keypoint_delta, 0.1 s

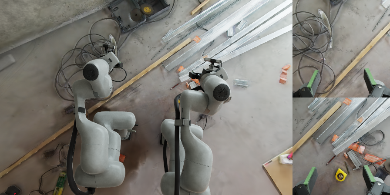R 328 887 286, 8 86 51, 99 1 -16, 91. L -212 900 365, 5 87 48, 99 0 -11, 90. Camera 1303, 0 99 16, 100 0 0

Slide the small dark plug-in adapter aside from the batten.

L438501524476502522476503471
